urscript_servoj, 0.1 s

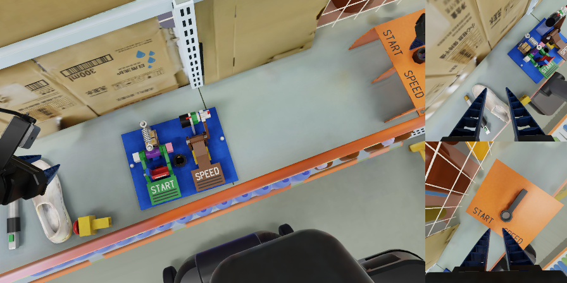R joints -92 -107 80 -84 -101 81 -35, 368 -522 160, 20 -10 -98, -79 -60 -10, 26. L joints -102 102 -88 -105 -61 -64 -68, 394 302 167, 30 -30 -91, -71 -71 0, 40. Camera 205 11 846, 18 -6 -98, -33 -94 0
servoj([-1.5978, -1.8629, 1.4019, -1.4670, -1.7659, 1.4098, -0.6058]) # right
rq_move(188) # right
servoj([-1.7805, 1.7885, -1.5293, -1.8412, -1.0565, -1.1225, -1.1848]) # left
rq_move(153) # left

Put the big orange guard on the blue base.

servoj([-1.6320, -1.8685, 1.5085, -1.4640, -1.7050, 1.3507, -0.7709]) # right
rq_move(154) # left
